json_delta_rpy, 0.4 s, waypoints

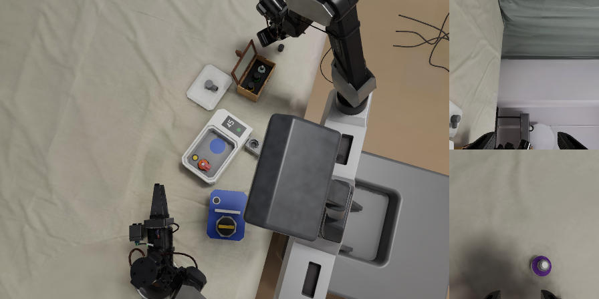R 252 -486 98, 27 -24 -93, -69 -73 -1, 29. L 393 73 289, 33 -94 0, 0 0 100, 47. Camera 235 71 1062, 5 -17 -98, -96 -28 0

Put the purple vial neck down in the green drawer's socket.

{"right": {"position": {"x": -1.6, "y": -33.5, "z": -4.5}, "rotation": {"roll": 0.4, "pitch": 0.0, "yaw": 0.4}, "grip": 0.33}, "left": {"position": {"x": 0.3, "y": -0.5, "z": 0.5}, "rotation": {"roll": 0.4, "pitch": 0.0, "yaw": 0.3}, "grip": 0.51}}
